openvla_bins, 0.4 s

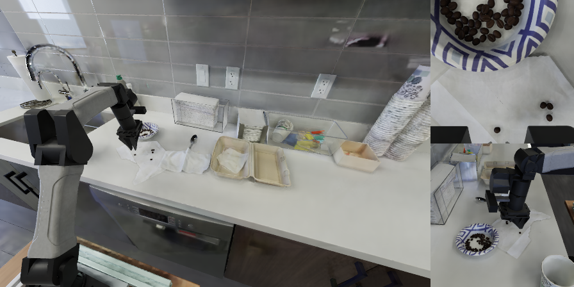R -363 20 681, -2 68 73, 100 3 0, 16. Camera 482, 3 -80 -61

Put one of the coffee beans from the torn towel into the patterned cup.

127 138 136 121 128 128 55
